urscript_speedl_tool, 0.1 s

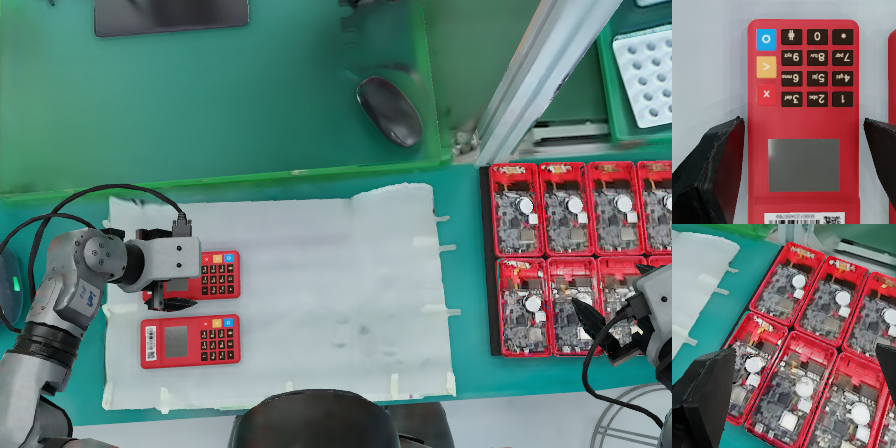R 309 794 109, -35 66 67, 89 1 45, 79. L -191 921 145, 52 85 2, 5 -1 -100, 66. Camera 939, 0 97 23, 100 0 0

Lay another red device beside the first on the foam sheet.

speedl(in_tool([0.000, 0.000, 0.000, 0.00, 0.00, 0.00]), a=5) # right
rq_move(0) # right
speedl(in_tool([-0.009, -0.002, -0.002, 0.00, 0.00, 0.00]), a=5) # left
rq_move(1) # left
